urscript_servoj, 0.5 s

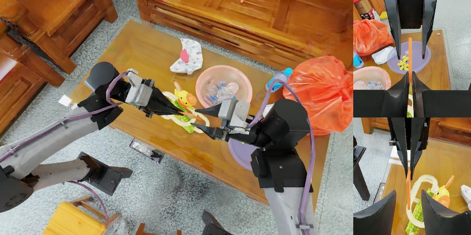R joints 27 92 85 -10 -68 -26, 303 12 562, -9 99 -12, 98 11 17, 35. L joints -16 78 57 28 68 4, 300 61 555, 10 -99 4, -98 -11 -19, 4. Camera 151 -3 986, 29 14 -95, 44 -90 0
servoj([0.4718, 1.5985, 1.4796, -0.1824, -1.1787, -0.4573]) # right
rq_move(153) # right
servoj([-0.2767, 1.3565, 0.9906, 0.4897, 1.1876, 0.0703]) # left
rq_move(245) # left

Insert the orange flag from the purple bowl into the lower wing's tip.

servoj([0.4739, 1.5986, 1.4768, -0.1635, -1.1751, -0.4501]) # right
rq_move(255) # right
servoj([-0.2759, 1.3565, 0.9894, 0.4902, 1.1843, 0.0707]) # left
rq_move(193) # left
